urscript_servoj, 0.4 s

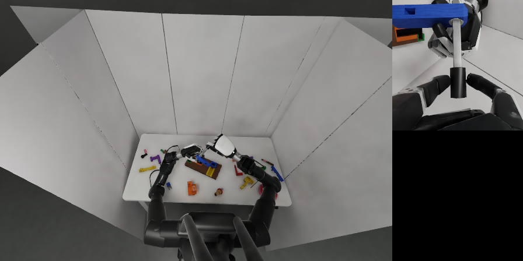R joints -50 -41 26 -33 -29 10 26, 423 -28 422, 52 53 -67, 18 70 69, 19, tips -7 130 175, -6 171 176, -9 119 108, -35 125 113, -59 129 105. L joints -38 19 -19 17 -47 -11 -55, 380 14 347, -81 -59 6, 49 -61 63, 18, tips 7 130 179, 7 171 177, 12 121 112, 39 124 115, 64 129 106. Camera -107 55 1200, 64 -1 -77, 1 -100 1
servoj([-0.8797, -0.7089, 0.4550, -0.5789, -0.4993, 0.1706, 0.4506]) # right
rq_move(208) # right
set_thumb([-0.007, 0.130, 0.175]) # right
set_index([-0.006, 0.171, 0.176]) # right
set_middle([-0.009, 0.119, 0.108]) # right
set_ring([-0.035, 0.125, 0.113]) # right
set_little([-0.059, 0.129, 0.105]) # right
servoj([-0.6574, 0.3240, -0.3315, 0.2955, -0.8139, -0.1871, -0.9625]) # left
rq_move(210) # left
set_thumb([0.007, 0.130, 0.179]) # left
set_index([0.007, 0.171, 0.177]) # left
set_middle([0.012, 0.121, 0.112]) # left
set_ring([0.039, 0.124, 0.115]) # left
set_little([0.064, 0.129, 0.106]) # left

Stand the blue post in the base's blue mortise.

servoj([-0.8542, -0.6588, 0.4552, -0.6161, -0.5439, 0.1930, 0.4903]) # right
rq_move(255) # right
servoj([-0.6604, 0.3202, -0.3315, 0.2906, -0.8120, -0.1856, -0.9567]) # left
rq_move(255) # left
set_thumb([0.007, 0.129, 0.179]) # left
